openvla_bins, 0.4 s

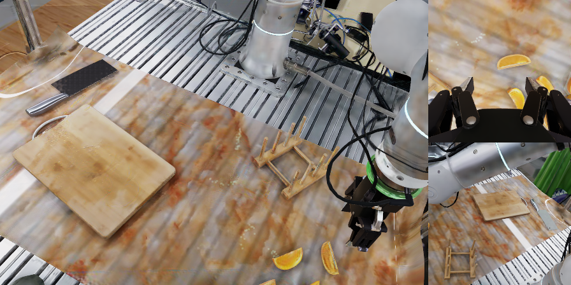R 275 173 733, -9 62 78, -10 77 -63, 72. Camera 771, 10 -61 -79

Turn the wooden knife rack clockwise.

121 59 163 118 189 207 194
